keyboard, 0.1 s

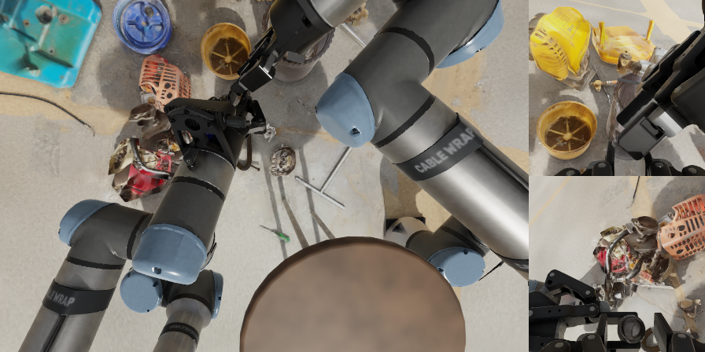R -30 411 125, -63 68 -37, 22 61 76, 44. L -34 429 107, 22 61 76, 97 -20 -12, 23. Camera 761, 3 99 -12, 100 -3 0

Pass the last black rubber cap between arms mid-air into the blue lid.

R> d17 r11 w5 x1 L> a7 r3 s3 e1 x23
